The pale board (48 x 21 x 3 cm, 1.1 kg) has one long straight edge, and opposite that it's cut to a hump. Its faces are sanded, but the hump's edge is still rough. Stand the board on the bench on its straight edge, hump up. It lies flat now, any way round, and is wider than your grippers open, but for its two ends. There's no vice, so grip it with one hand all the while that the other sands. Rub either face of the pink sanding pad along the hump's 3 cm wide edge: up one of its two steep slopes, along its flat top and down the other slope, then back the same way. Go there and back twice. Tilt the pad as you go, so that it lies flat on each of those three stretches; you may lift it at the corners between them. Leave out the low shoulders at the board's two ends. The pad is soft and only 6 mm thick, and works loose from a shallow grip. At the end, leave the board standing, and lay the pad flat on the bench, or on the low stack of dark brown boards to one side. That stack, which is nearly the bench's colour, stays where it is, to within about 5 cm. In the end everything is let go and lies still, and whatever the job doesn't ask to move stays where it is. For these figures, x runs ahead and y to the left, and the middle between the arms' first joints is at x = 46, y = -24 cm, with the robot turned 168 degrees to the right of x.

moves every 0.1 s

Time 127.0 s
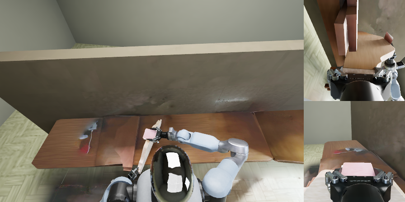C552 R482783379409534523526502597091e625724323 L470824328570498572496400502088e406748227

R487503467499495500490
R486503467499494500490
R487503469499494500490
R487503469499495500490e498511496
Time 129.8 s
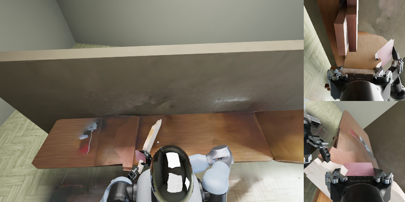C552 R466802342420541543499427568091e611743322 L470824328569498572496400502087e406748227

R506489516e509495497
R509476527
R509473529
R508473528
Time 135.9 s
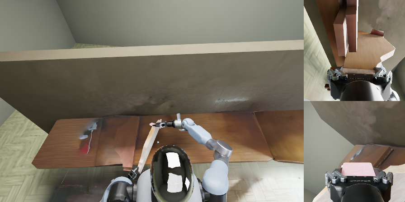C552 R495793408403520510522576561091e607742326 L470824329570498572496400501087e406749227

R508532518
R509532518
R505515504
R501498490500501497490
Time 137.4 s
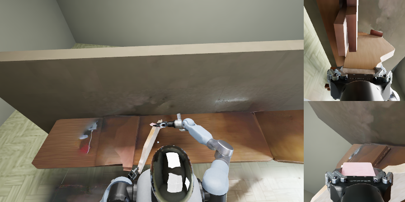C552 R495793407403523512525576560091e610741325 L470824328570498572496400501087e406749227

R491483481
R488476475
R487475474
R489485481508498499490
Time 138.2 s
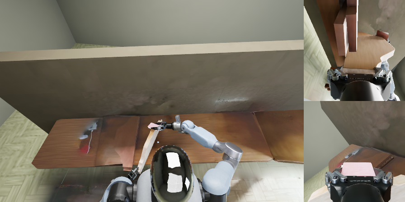C552 R492785400406529519533554578091e619737320 L470824328570498572496400501087e406749227

R496502494517499494490
R497502494517499493490
R497502494516499493490
R498502494516499493490
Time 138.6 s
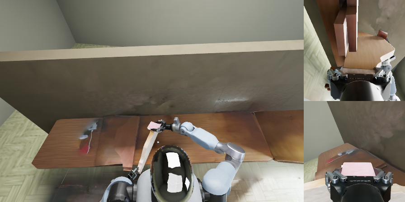C552 R492784400409533527537529588091e622735318 L470824328570498572496400501087e406749227

R498502495517499493490
R498501495517499493490e504503492
R498500495516499493490e504504492
R499501495508500497490
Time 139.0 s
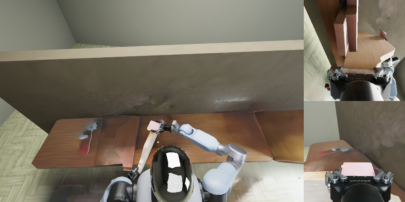C552 R492784400413534535538504592091e624735316 L470824328570498572496400501087e406749227

R499502496
R500503498
R500502499
R500502499
R500502499
R501502499
R501502499
R496503488500498499490
R491503477500496500490
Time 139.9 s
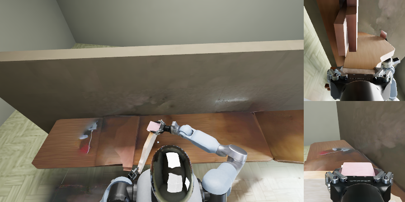C552 R491783397412534534537503593091e624735316 L470824328570498572496400501087e406749227

R487503470500495500490
R488503470500495500490
R488503470499494500490
R488503470499494500490
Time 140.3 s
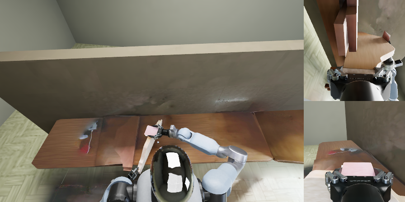C552 R485783387410533528530503595091e625736314 L470824328570498572496400501087e406749227

R488503470499495499490e499508493
R488503469499495499490e499510492
R488503469499495500490
R488502469499494500490
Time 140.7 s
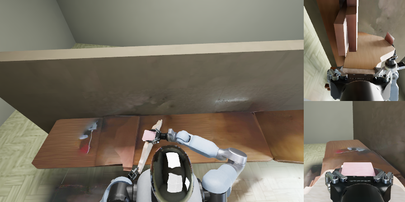C552 R481783376409534522524503597091e624738312 L470824328570498572496400501087e406749227

R487502469499494500490
R487502470500495500490
R487502470500495500490
R488502470500495500490
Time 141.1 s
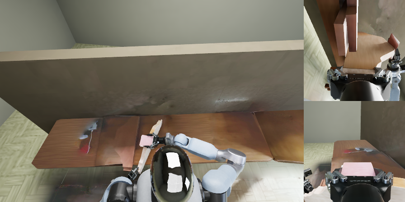C552 R475783365407534515517502599091e624740312 L470824328570498572496400501087e406749227

R488503470501495500490e496510494
R488504470503495499490e496511494
R493506482509497496490
R498508494515499493490
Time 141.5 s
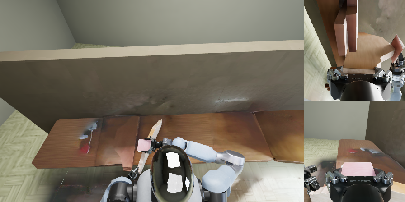C552 R471784357408536514512491599091e623742311 L470824328570498572496400501087e406749227

R501507498517500492490
R502507499517500492490
R503507500517500492490
R503506501517500492490e500503497
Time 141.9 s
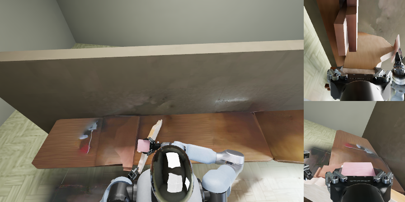C552 R471785357412540524509464593091e622741312 L470824328570498572496400501087e406749227

R503506501517501492490e499504497
R503505502517501492490
R503505502517501492490
R504504503518501492490
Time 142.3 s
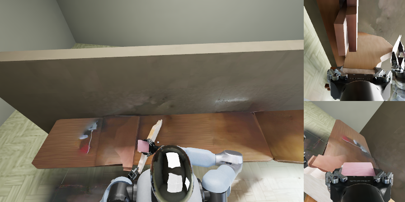C552 R471785357416542536504440580091e621742312 L470824328570498572496400501087e406749227

R504504503518501492490
R503503504517501492490
R500512497510501495490e495510495
R498521491503501498490e494516489
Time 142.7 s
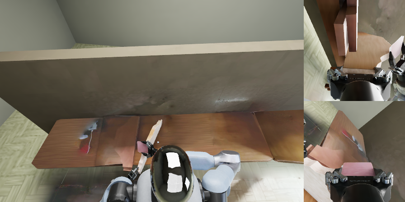C552 R470786354420541543499426567091e619744312 L470824328570498572496400501087e406749227

R497527487
R497526489
R497527488
R496527488
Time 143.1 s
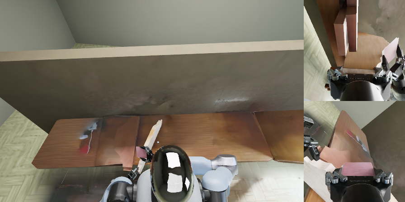C552 R467796347420541543499426568091e616750309 L470824328570498572496400501087e406749227

R496527488
R496526488e493516483
R502507502e500508488
R507489516
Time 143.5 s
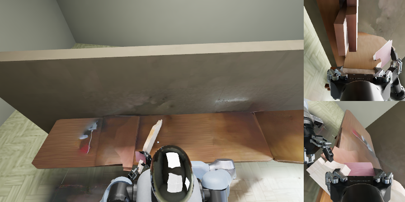C552 R466802342420543542498428569091e614754305 L470824328570498572496400501087e406749227

R509475528
R509472530
R509473529
R509473529e508492502
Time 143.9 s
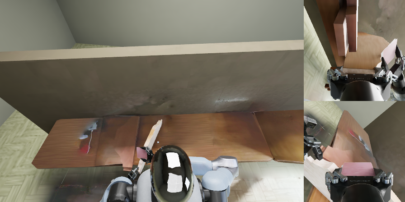C552 R469794348420543541497428570091e618750307 L470824328570498572496400501087e406749227

R510470533503502501490e508492500
R510472531502502501490
R507482523495502503490
R505491516488502506490
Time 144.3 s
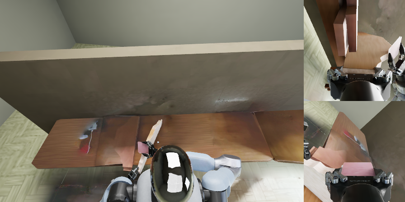C552 R471787355419543539500433574091e620747307 L470824328570498572496400501087e406749227

R503497511485502507490
R503499510484502506490
R503499510491501503490
R504499510e500502496
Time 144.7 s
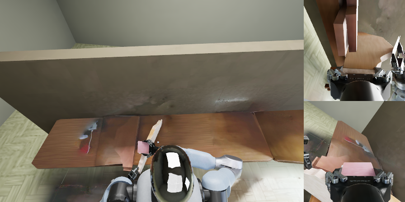C552 R471786355415543531504447585091e621747306 L470824328570498572496400501087e406749227

R504500510e500503496
R503500509
R503500509
R503500509
R503500509
R503500509
R503500509494502503490
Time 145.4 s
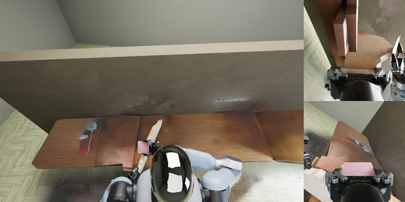C552 R471786355415543530505449586091e621748305 L470824328570498572496400501087e406749227

R503500509486502506490
R503500509484501506490
R503500509484501506490
R503500509484502506490
